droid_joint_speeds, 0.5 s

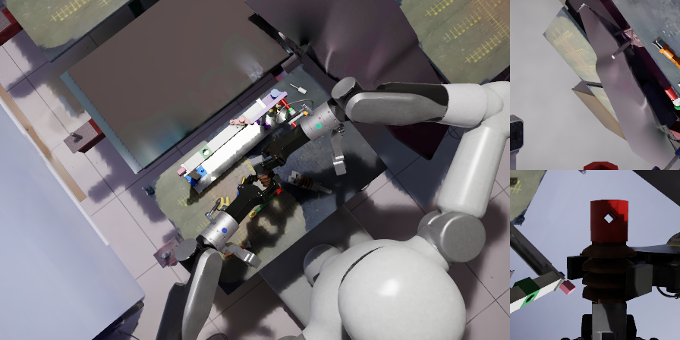R joints 104 58 -90 -105 -30 -49 6, 395 -6 312, 10 88 -46, -54 43 72, 24. L joints -115 64 116 -119 44 -24 14, 359 4 281, 15 -94 -29, 61 33 -72, 52. Camera 329 67 1302, 6 -5 -100, -63 -77 0

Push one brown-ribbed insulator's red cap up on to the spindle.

[0.00, 0.00, 0.00, 0.00, 0.00, 0.00, 0.00, 1.00, 0.00, 0.00, 0.00, 0.00, 0.00, 0.00, 0.00, 1.00]
